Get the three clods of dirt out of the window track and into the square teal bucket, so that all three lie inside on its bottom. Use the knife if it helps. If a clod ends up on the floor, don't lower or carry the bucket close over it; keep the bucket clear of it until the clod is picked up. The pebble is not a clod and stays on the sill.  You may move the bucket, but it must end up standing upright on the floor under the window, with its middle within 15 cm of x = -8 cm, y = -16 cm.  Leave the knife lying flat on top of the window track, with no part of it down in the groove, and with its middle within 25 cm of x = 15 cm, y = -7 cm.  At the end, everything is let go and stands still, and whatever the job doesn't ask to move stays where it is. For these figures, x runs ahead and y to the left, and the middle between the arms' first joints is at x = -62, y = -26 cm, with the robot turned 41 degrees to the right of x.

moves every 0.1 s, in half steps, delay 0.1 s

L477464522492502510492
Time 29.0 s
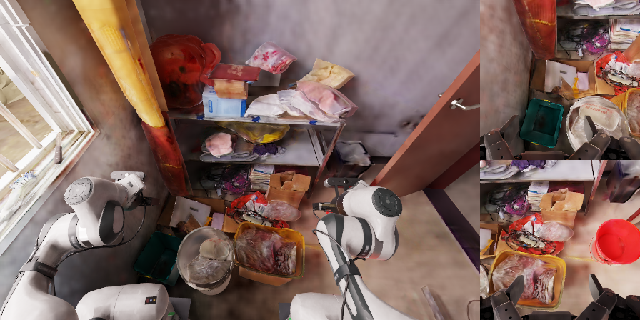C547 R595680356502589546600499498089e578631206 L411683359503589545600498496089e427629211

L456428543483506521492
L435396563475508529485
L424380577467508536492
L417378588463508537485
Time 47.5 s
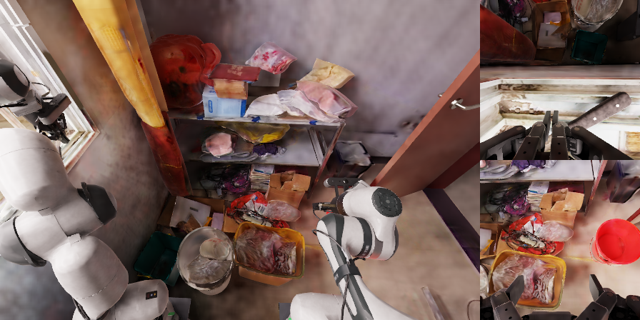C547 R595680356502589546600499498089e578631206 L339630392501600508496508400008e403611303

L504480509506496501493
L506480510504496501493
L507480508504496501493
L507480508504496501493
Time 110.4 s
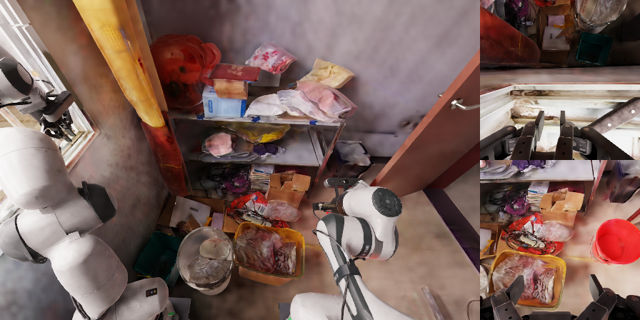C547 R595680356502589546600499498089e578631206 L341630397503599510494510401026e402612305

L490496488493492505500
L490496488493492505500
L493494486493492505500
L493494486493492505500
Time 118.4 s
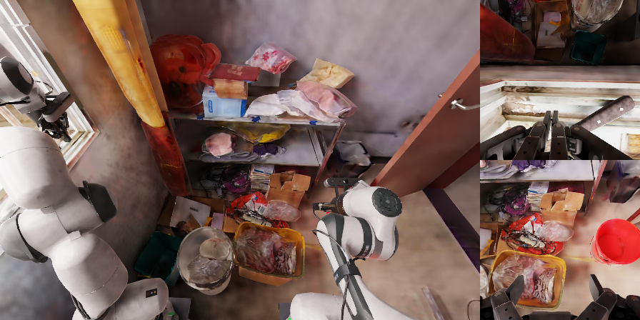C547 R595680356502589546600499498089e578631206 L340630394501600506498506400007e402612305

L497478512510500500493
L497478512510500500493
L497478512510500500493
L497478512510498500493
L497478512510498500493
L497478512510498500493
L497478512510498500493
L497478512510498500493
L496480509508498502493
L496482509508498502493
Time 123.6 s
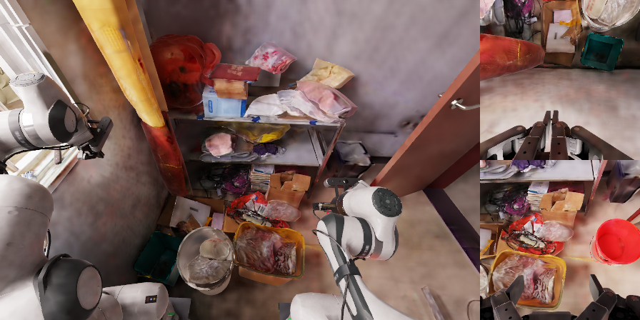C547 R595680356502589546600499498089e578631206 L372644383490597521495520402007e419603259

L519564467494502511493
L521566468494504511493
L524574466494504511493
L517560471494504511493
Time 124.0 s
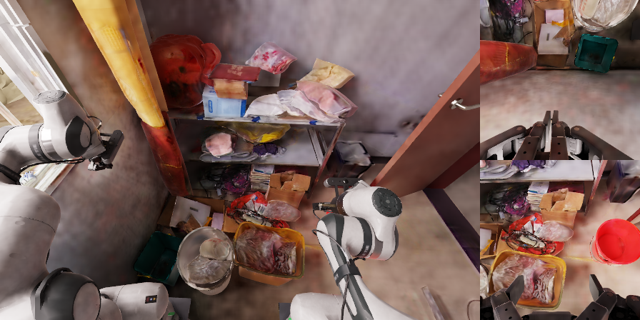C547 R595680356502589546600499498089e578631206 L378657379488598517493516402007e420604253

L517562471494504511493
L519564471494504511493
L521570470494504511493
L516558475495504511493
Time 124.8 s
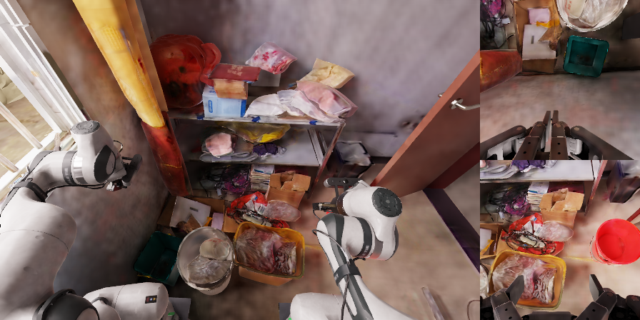C547 R595680356502589546600499498089e578631206 L385678372485598512489510401007e422606247

L504562482494504507493
L501566486495506505493
L501576486495506503493
L498562489497506503493
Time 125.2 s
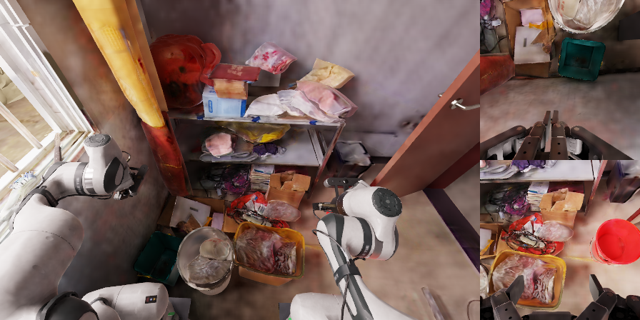C547 R595680356502589546600499498089e578631206 L388690369486599509488508401007e422606246

L493566492496506501493
L489570495496506501493
L486580497494506499493
L485570501494508499493e477490532
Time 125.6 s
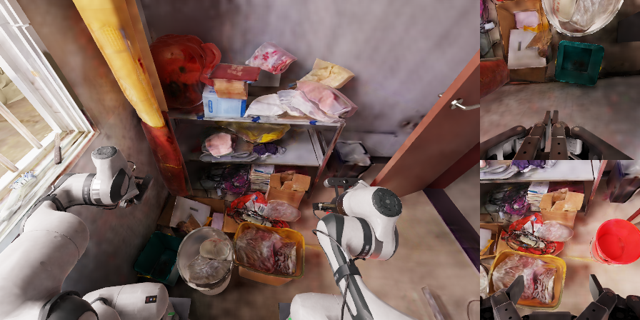C547 R595680356502589546600499498089e578631206 L389703367488599508487506401007e421606247

L485574503494508499493e474488541
L485578505494510499493
L483586504494510499493
L483572504494510501493
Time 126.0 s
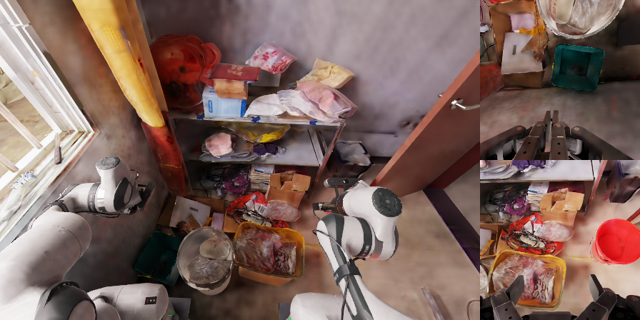C547 R595680356502589546600499498089e578631206 L390714365491599507486506401007e420605251

L483576504492512500493
L483578504492514500493
L481588504492514498493
L480574506492512498493
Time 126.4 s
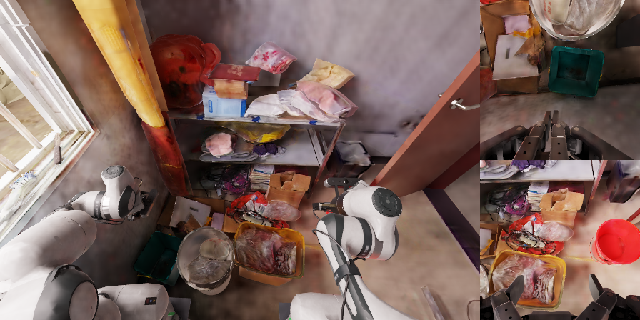C547 R595680356502589546600499498089e578631206 L390726364493600505484504401007e418604257

L480578506492512498493
L480582506492512498493
L482592506493512496493
L484580507493512496493
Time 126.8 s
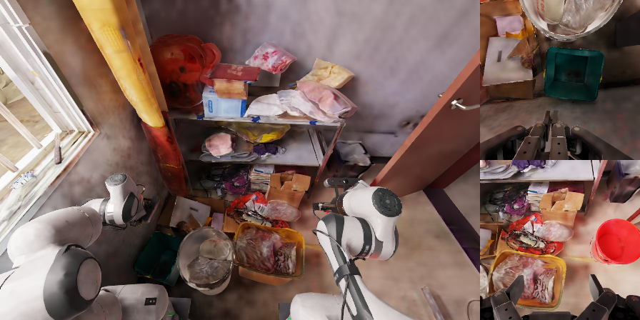C547 R595680356502589546600499498089e578631206 L389737363495600503482502402007e416603267

L482584506493510496493
L482586506495510497493
L483594504495510497493
L483582504496510499493
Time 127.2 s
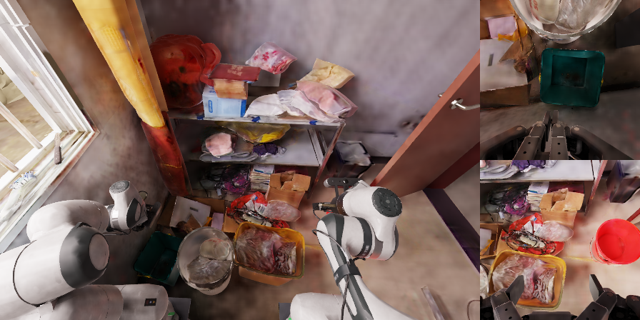C547 R595680356502589546600499498089e578631206 L389749361497600502480501402007e415603278

L479586503496510499493
L479590503496510499493
L477598503496510499493
L477586503496510501493
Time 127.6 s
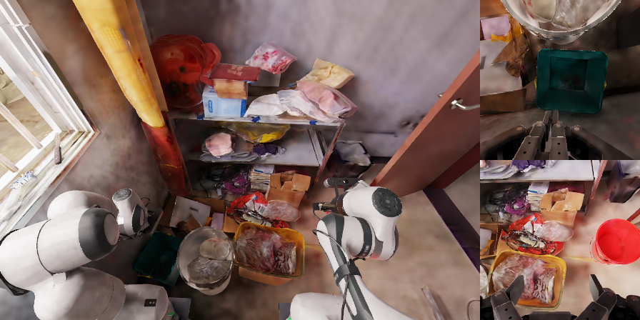C547 R595680356502589546600499498089e578631206 L389761360499600502479501402007e414605291

L477592503496510501493
L479596503498510502493
L476604505498510502493
L474590507496510501493
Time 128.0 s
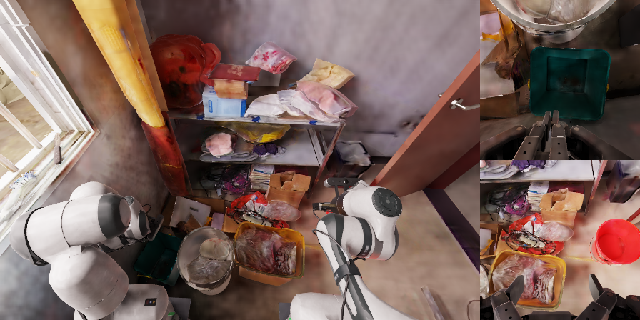C547 R595680356502589546600499498089e578631206 L388773357499600502478501402007e413610304

L474596508496510499493
L475600511498510498493
L475608511498510498493
L477596509498508498493
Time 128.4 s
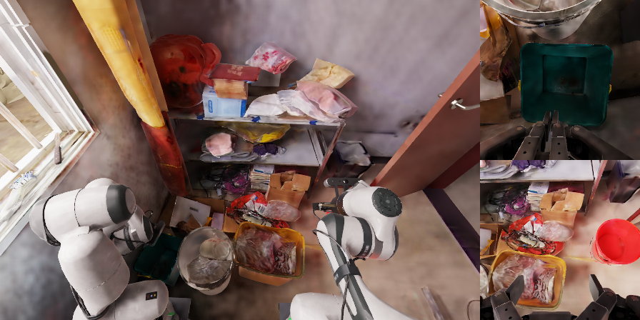C547 R595680356502589546600499498089e578631206 L386784355498600501476500403007e408617315

L481602510498508498493
L485606513498508498493
L485614513499510496493
L487600513499510496493
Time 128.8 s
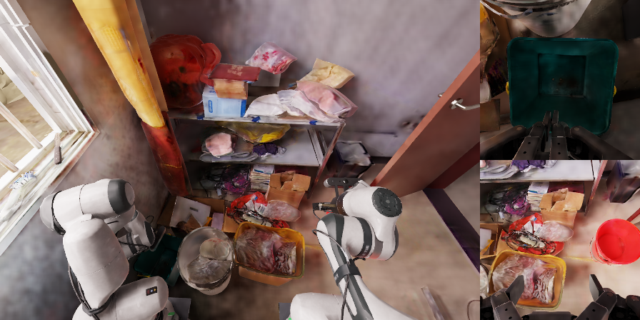C547 R595680356502589546600499498089e578631206 L384798353499600500476499403007e400628326

L486606515501508496493
L488610516500508498493
L490618516500508498493
L490604516500508498493
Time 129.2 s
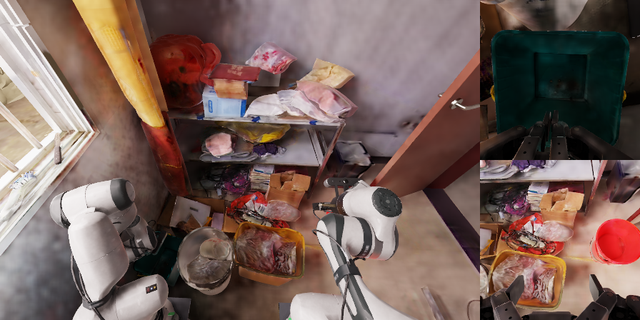C547 R595680356502589546600499498089e578631206 L383808353499600499476499403007e395638333

L492610517501508496493
L492614519501508496493
L492620519503508497493
L494606519503508497493
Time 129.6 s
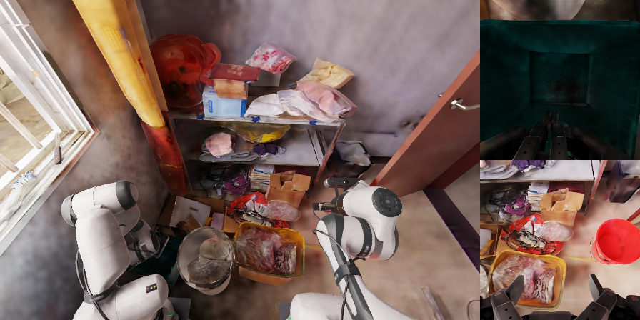C547 R595680356502589546600499498089e578631206 L383820353499600499475499403007e391650339

L496610518502508498493
L496614518502506498493
L496620518502506498493
L495608515502506498493
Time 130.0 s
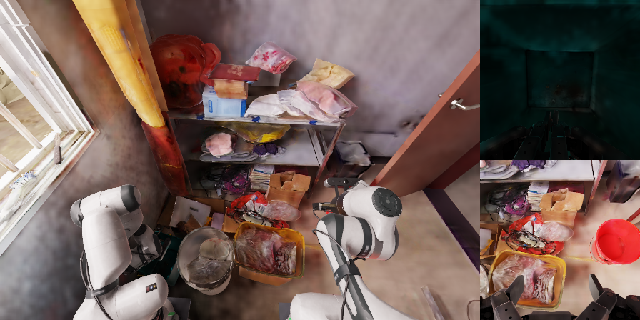C547 R595680356502589546600499498089e578631206 L383833353499600499475499403007e388663342

L495612515502506498493
L493616513502506498493
L493622515502506498493
L491608512502506498493
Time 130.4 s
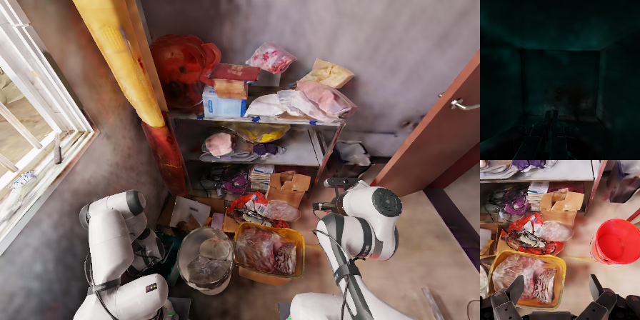C547 R595680356502589546600499498089e578631206 L384845354500600499474499403007e387675344

L490612510
L488610510
L488606510
L488598508
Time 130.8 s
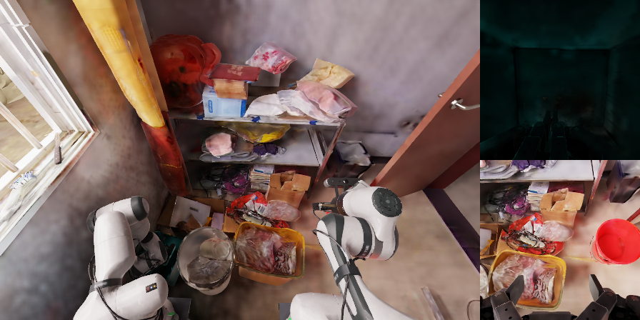C547 R595680356502589546600499498089e578631206 L384857354500600500474500403007e387687345

L489586506
L489574506
L489564506
L489556506
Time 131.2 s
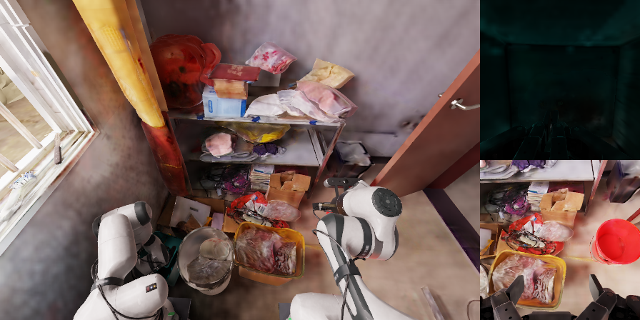C547 R595680356502589546600499498089e578631206 L384865355500600500474500403007e387696344

L489550504
L491548502
L492546500
L492546498
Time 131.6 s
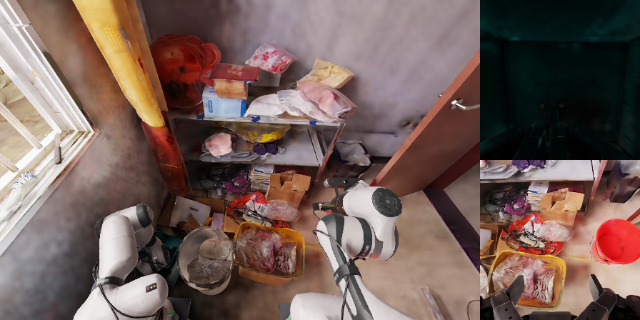C547 R595680356502589546600499498089e578631206 L383869355499600501474501403007e387699344

L493542496
L495536497497504497514
L495530497497504497507
L494526499497504497507
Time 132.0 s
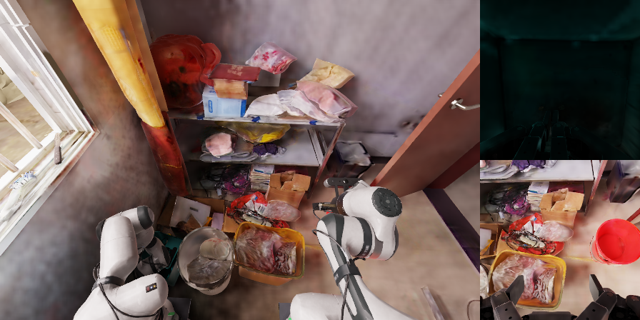C547 R595680356502589546600499498089e578631206 L383871355499600501474501403015e387702343

L495524497
L495524497
L495524495497504497500
L495524495497504497500
L495524493497504497500
L495524493497504497500
L495524493497504497500
L495524495
L495524495
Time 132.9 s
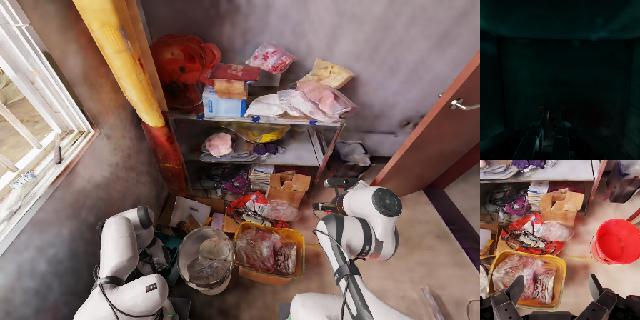C547 R595680356502589546600499498089e578631206 L383871355500600501474501404014e387702343

L495520497
L497518497
L497516497
L497514497
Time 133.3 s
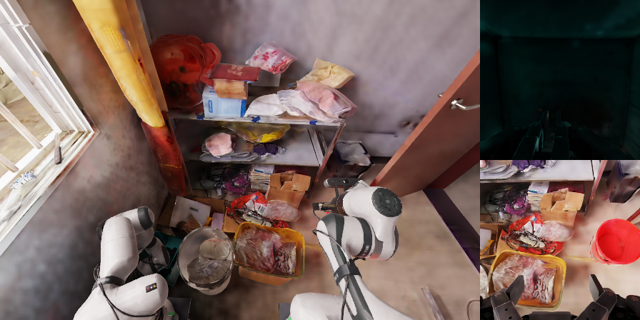C547 R595680356502589546600499498089e578631206 L383872355500600501473501404014e387703343

L497514497
L497514495
L497514495
L497514495
L497514495
L498514498
L497512497
L498510500
L500506500
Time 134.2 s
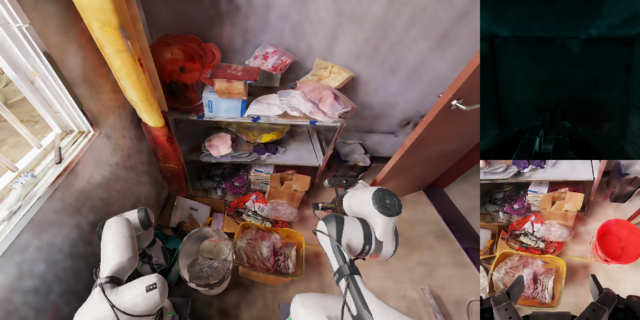C547 R595680356502589546600499498089e578631206 L382873355500600500473500404014e387703342

L500506500
L500504500
L500504500
L500504500
L500504500
L500504500
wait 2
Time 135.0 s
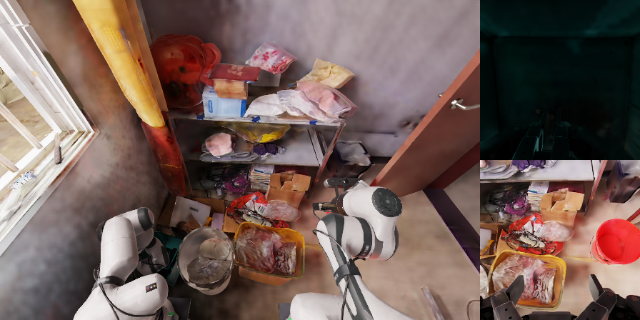C547 R595680356502589546600499498089e578631206 L383874355501600500472500404014e387704342

hold
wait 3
L500450500
L500402500
L500354500
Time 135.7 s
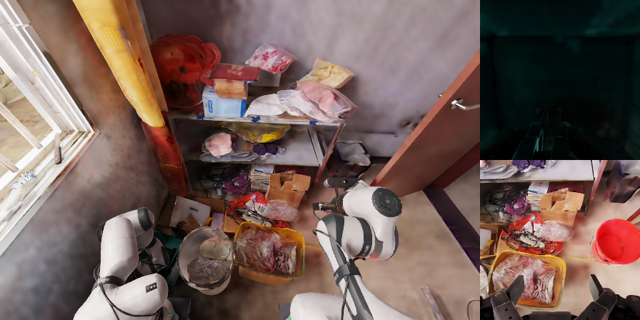C547 R595680356502589546600499498089e578631206 L382872355501600500472500404014e387700343

L500316498
L504344493
L507336485
L511330480
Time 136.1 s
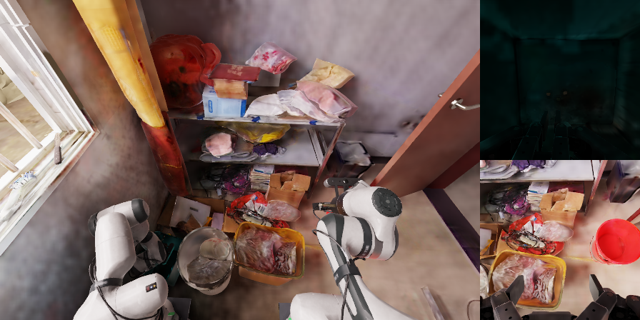C547 R595680356502589546600499498089e578631206 L381854358500600501472501404014e386684344

L513318478
L513352480
L513344480
L515336481
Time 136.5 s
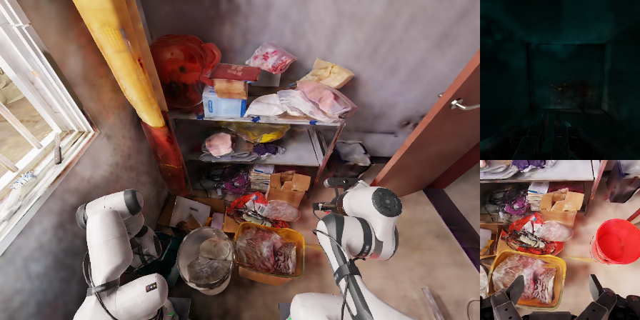C547 R595680356502589546600499498089e578631206 L381835357500600501473501404014e387665342

L516320483
L514352483496502499537
L518344485498502500537
L520336486498502500534
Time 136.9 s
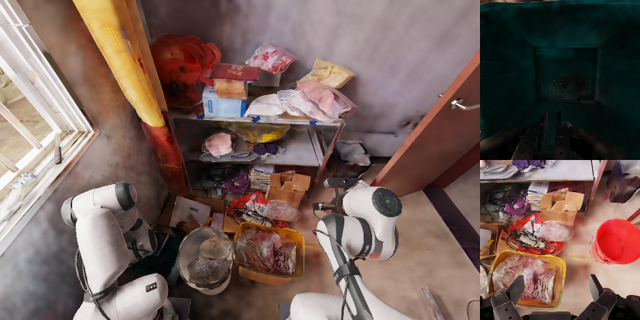C547 R595680356502589546600499498089e578631206 L381817358500600501473501404025e390646336

L523322491498502500540
L521356490498502502540
L521348490498500502540
L520390486498500502538
